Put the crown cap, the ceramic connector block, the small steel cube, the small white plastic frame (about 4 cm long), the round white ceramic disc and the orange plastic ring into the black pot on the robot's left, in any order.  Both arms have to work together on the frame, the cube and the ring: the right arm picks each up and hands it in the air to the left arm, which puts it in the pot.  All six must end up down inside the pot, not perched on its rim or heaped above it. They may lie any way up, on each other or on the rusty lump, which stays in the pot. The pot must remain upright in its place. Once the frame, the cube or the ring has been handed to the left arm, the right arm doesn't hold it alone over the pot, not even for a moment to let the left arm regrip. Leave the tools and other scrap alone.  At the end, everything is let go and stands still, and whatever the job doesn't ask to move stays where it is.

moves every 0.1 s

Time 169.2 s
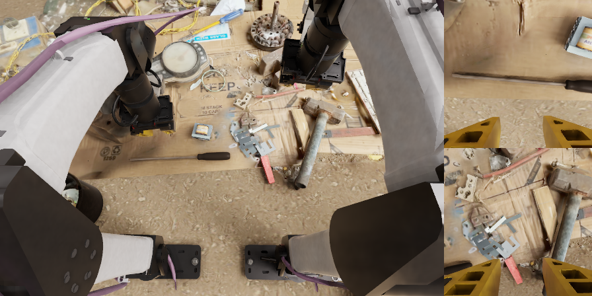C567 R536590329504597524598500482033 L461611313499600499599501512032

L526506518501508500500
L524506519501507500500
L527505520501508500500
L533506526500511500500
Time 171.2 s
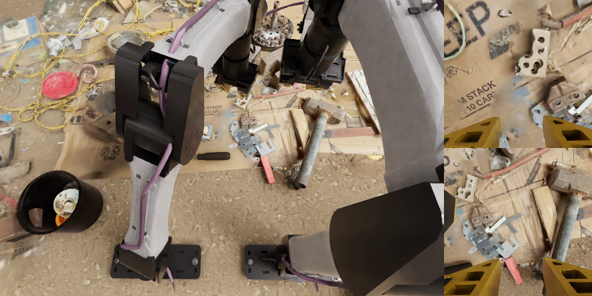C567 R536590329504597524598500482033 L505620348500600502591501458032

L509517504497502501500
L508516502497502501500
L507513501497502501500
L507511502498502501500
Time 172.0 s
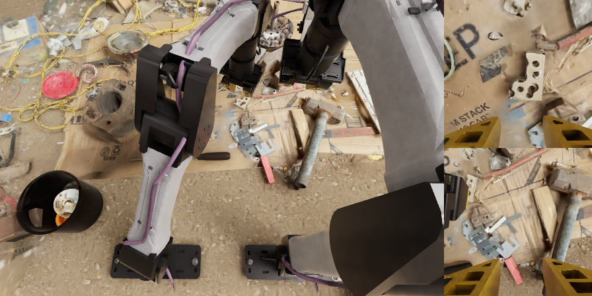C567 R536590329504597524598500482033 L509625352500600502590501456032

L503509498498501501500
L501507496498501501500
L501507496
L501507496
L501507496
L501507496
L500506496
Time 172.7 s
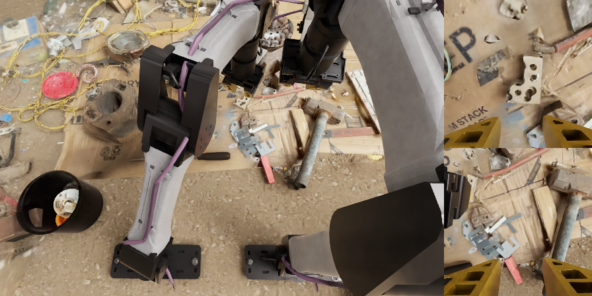C567 R536590329504597524598500482033 L510626352500600502590501456032

L500506497
L499505498
L499504499
hold
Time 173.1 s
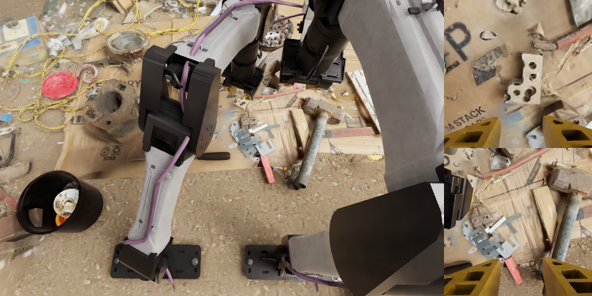C567 R536590329504597524598500482033 L510627351499600500590501455032

hold
hold
hold
L500508498500500500521
L500515496500500500521
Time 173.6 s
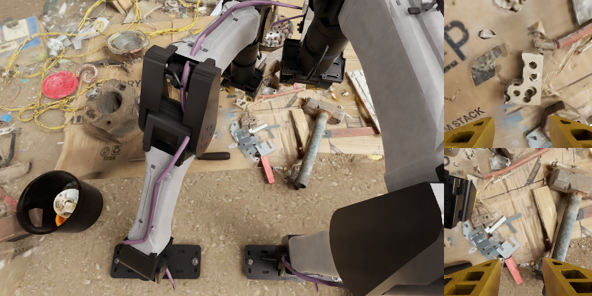C567 R536590329504597524598500482033 L509629350499600499589501455047

L500517495500500500512
L503511500
L505504506504500498500
L506502508504500498500
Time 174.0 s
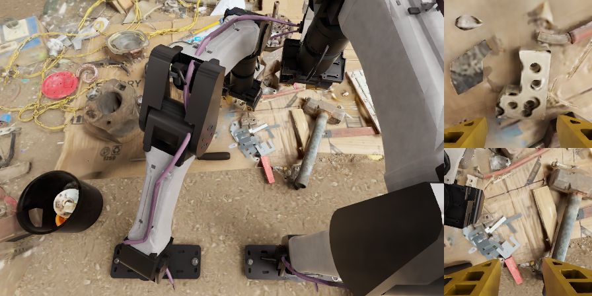C567 R536590329504597524598500482033 L509635348498600496589501455053

L505503506504500498500
L503504504
L503506503
L503504505
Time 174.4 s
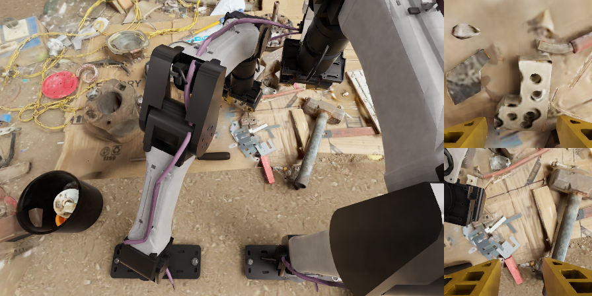C567 R536590329504597524598500482033 L509637349498600498589501455053

L503505504
L502505503
L502503501
L501501501
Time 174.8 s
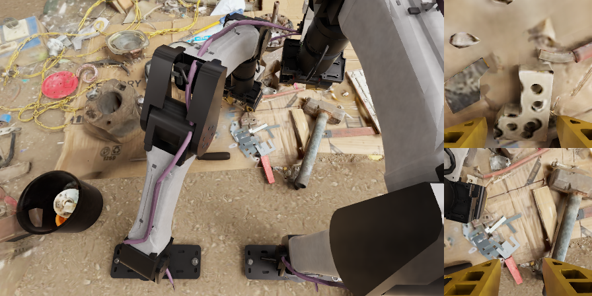C567 R536590329504597524598500482033 L510638350499600499589501455053

hold
hold
L501500500500500500495
L501500500500500500495
L501500500500500500490
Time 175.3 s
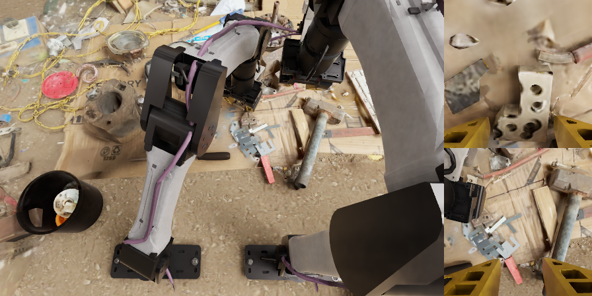C567 R536590329504597524598500482033 L510638350499600499589501455047

L501500500500500500490
L500500501500500500490
L500500501500500500490
L500500501500500500490
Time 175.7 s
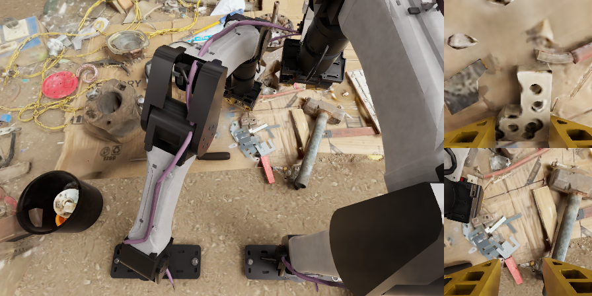C567 R536590329504597524598500482033 L510639350499600499589501455037

L500500501500500500490
L501499501500500500495
L501499502500500500495
L500486501501500500495
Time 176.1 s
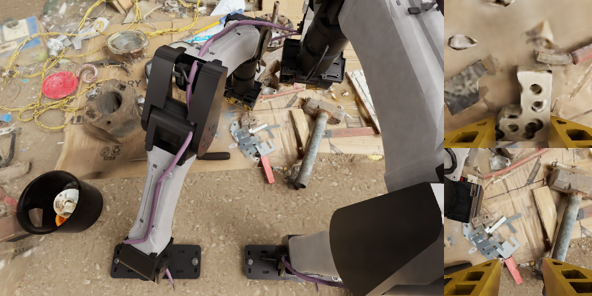C567 R536590329504597524598500482033 L510639350499600499589501455036

L500472499501500500505
L495452492
L490435486500501500500
L474430472499502501500
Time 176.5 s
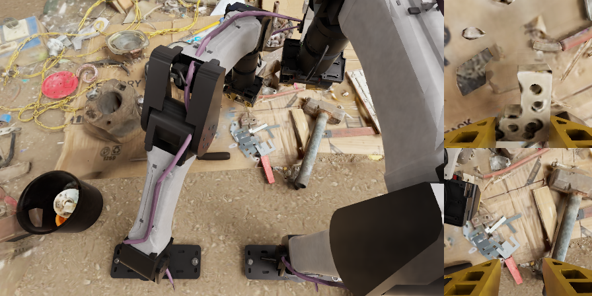C567 R536590329504597524598500482033 L510631349498600498589501454036

L460426463500503500500
L466442469
L463460472
L464478475499502501500
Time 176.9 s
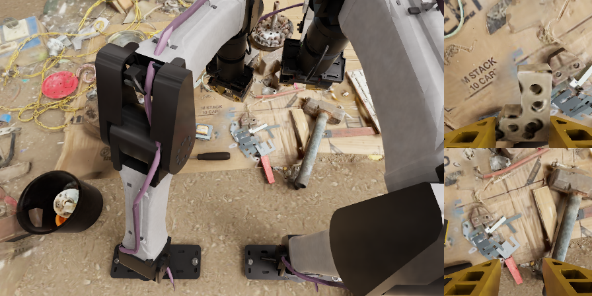C567 R536590329504597524598500482033 L500616340498600498588501452036

L460487469498503502500
L468483478
L467478481503503500500
L466477481504503499500
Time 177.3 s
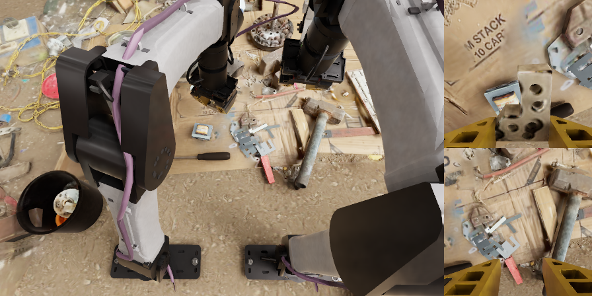C567 R536590329504597524598500482033 L491615332497600493587500450036

L459481475503503500500
L467483480503503500500
L468483481504503500500
L468485480503504501500
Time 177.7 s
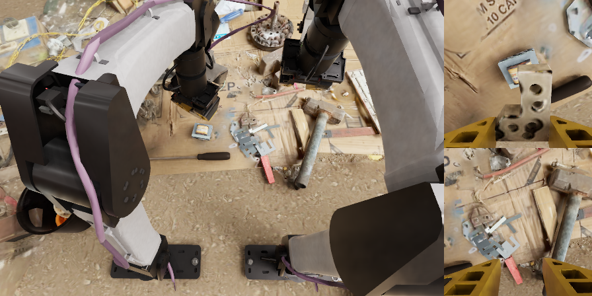C567 R536590329504597524598500482033 L481613326497600493586499449036

L461486474502504501500
L468485480503503501500
L467485479503503501500
L467486476502504501500
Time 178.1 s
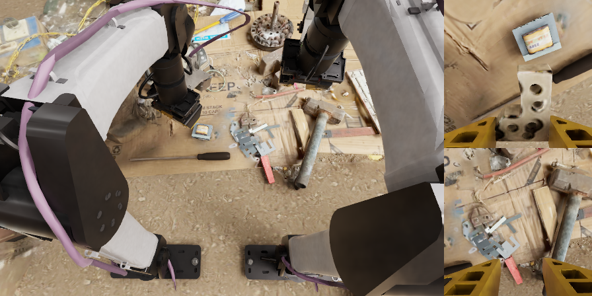C567 R536590329504597524598500482033 L471611320496600493585500447037

L460487470501504501500
L468488476501503501500
L469487475501504502500
L468489473500505502500
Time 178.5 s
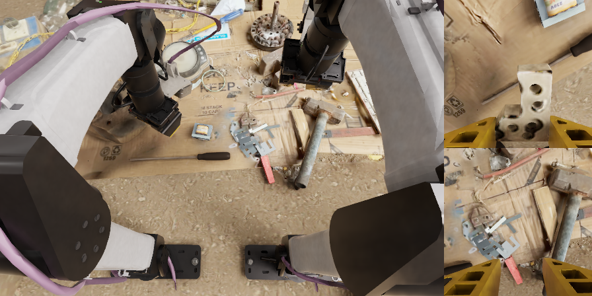C567 R536590329504597524598500482033 L461609315495600494584501446037

L462489467499505502500
L469489472500504501500
L471489471500505502500
L470490470499505501500
